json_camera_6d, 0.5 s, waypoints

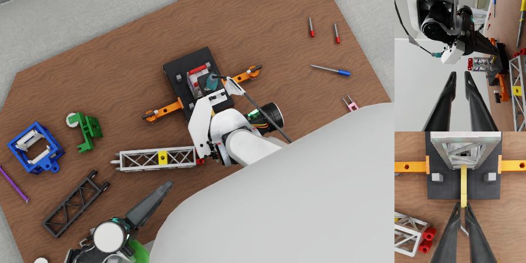R 28 -25 774, -20 -30 93, 92 -39 8, 5. L -43 86 679, 70 -70 9, 3 16 99, 11. Camera 817, 0 -17 -99
{"right": {"position": [0.028, -0.025, 0.774], "rotation": [-0.343, -0.871, -0.351, 0.917, -0.392, 0.076], "gripper": 0.005}, "left": {"position": [-0.043, 0.086, 0.679], "rotation": [0.710, 0.690, -0.138, 0.032, 0.164, 0.986], "gripper": 0.011}}

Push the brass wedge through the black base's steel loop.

{"right": {"position": [0.026, -0.030, 0.775], "rotation": [-0.343, -0.871, -0.352, 0.917, -0.393, 0.077], "gripper": 0.003}, "left": {"position": [-0.043, 0.086, 0.679], "rotation": [0.711, 0.690, -0.139, 0.034, 0.164, 0.986], "gripper": 0.011}}
